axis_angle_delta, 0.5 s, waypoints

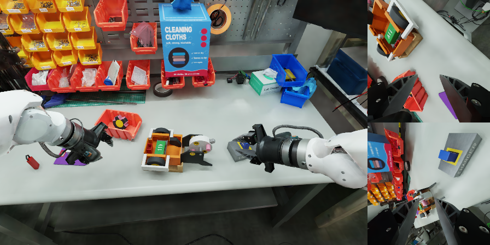R 458 -195 144, 64 51 -58, -50 -29 -81, 32. L 522 234 105, 31 -26 -91, -56 72 -40, 46. Camera 96 17 658, 68 -8 -73, -12 -99 0

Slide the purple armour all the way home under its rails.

right rotation: 0.07 0.11 -0.99 0.1; gripper: 3.2
left position: 1.9 9.2 -1.9; rotation: 0.45 -0.62 -0.65 33.2; gripper: 4.6
